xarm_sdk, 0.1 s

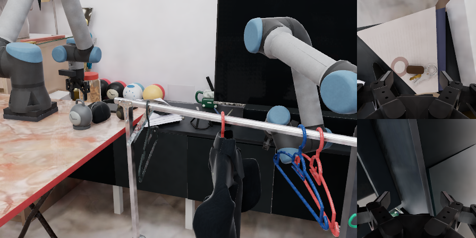R 355 -259 610, 82 12 -55, -56 25 -79, 84. L 566 721 634, 0 0 -100, 24 97 0, 76. Camera -1286 -336 1213, 91 26 -32, 27 -96 0
right.set_servo_cartesian([354.8, -259.5, 610.1, -125.1, 15.9, -92.6])
right.set_gripper_position(844)
left.set_servo_cartesian([566.1, 721.1, 634.0, -180.0, -0.2, 166.3])
left.set_gripper_position(764)

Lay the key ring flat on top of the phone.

right.set_gripper_position(846)
left.set_servo_cartesian([568.6, 722.7, 637.0, -180.0, -0.4, 168.4])
